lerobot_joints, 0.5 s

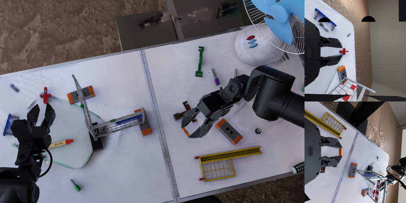R joints -35 -63 60 -98 -14 3 65, 364 -185 71, -15 56 -82, 97 26 -1, 36. L joints -27 46 -52 -76 57 3 11, 613 270 39, 85 -17 -50, -20 -98 0, 32. Camera 150 21 1112, 32 -11 -94, -33 -94 0
{"right_j1.pos": -34.8, "right_j2.pos": -63.3, "right_j3.pos": 59.5, "right_j4.pos": -97.6, "right_j5.pos": -14.4, "right_j6.pos": 2.8, "right_j7.pos": 65.0, "right_grip.pos": 34, "left_j1.pos": -27.0, "left_j2.pos": 46.3, "left_j3.pos": -51.8, "left_j4.pos": -75.8, "left_j5.pos": 57.3, "left_j6.pos": 2.6, "left_j7.pos": 10.6, "left_grip.pos": 29}

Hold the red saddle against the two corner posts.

{"right_j1.pos": -34.9, "right_j2.pos": -63.3, "right_j3.pos": 59.4, "right_j4.pos": -97.6, "right_j5.pos": -14.4, "right_j6.pos": 2.7, "right_j7.pos": 65.0, "right_grip.pos": 0, "left_j1.pos": -29.8, "left_j2.pos": 41.5, "left_j3.pos": -52.5, "left_j4.pos": -68.3, "left_j5.pos": 55.5, "left_j6.pos": 1.9, "left_j7.pos": 8.1, "left_grip.pos": 30}
